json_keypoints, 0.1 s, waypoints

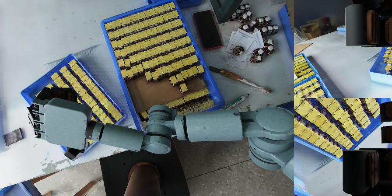R 373 117 136, 55 -8 -83, -69 -61 -39, 44, tips -72 -72 109, -80 -124 116, -58 -138 114, -14 -82 62, 5 -92 53. L 362 422 170, 93 0 -37, 0 -100 -1, 147, tips -81 47 121, -118 210 87, -92 222 82, -12 82 61, 8 92 53. Camera 251 -91 594, 20 -6 -98, -28 -96 0
{"right": {"points": [307.8, 126.0, 236.6, 395.0, 136.0, 148.9, 351.4, 97.1, 124.1], "thumb": [-72.0, -72.0, 108.7], "index": [-80.1, -124.3, 116.1], "middle": [-58.1, -137.7, 114.4], "ring": [-14.1, -81.5, 61.8], "little": [5.4, -92.0, 52.8]}, "left": {"points": [250.2, 421.9, 213.5, 361.9, 339.0, 169.1, 361.8, 505.6, 170.2], "thumb": [-80.8, 46.9, 120.8], "index": [-118.2, 210.5, 86.8], "middle": [-92.3, 222.1, 82.2], "ring": [-12.1, 82.4, 61.0], "little": [8.3, 91.5, 52.8]}}

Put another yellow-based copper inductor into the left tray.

{"right": {"points": [328.0, 80.6, 248.1, 417.1, 84.1, 161.2, 364.6, 55.3, 131.8], "thumb": [-71.5, -73.0, 107.8], "index": [-80.0, -124.0, 116.0], "middle": [-58.0, -137.5, 114.3], "ring": [-14.1, -81.5, 61.7], "little": [5.4, -92.0, 52.9]}, "left": {"points": [250.4, 422.1, 213.7, 362.2, 339.2, 169.3, 361.9, 505.9, 170.4], "middle": [-92.3, 222.2, 82.1], "little": [8.3, 91.6, 52.9]}}
